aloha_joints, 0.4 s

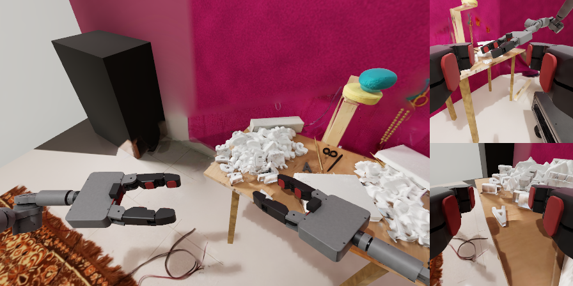R joints 94 -45 51 106 -164 8 22, 589 -209 62, 77 56 -31, 59 -81 -1, 106. L joints -116 -57 146 -45 28 -83 -50, 511 124 128, 1 -100 -2, -100 -1 -4, 106. Torso joints 395. Base. Camera 133 -2 679, 76 -1 -65, -1 -100 0
[-2.033, -0.991, 2.556, -0.782, 0.489, -1.448, -0.870, 1.00, 1.636, -0.778, 0.892, 1.858, -2.864, 0.142, 0.386, 1.00, 0.395, 0.000, 0.000, 0.000]

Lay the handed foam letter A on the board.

[-2.033, -0.990, 2.557, -0.784, 0.488, -1.447, -0.871, 1.00, 1.823, -0.639, 0.667, 1.760, -2.780, -0.031, 0.448, 1.00, 0.395, 0.000, 0.000, 0.000]
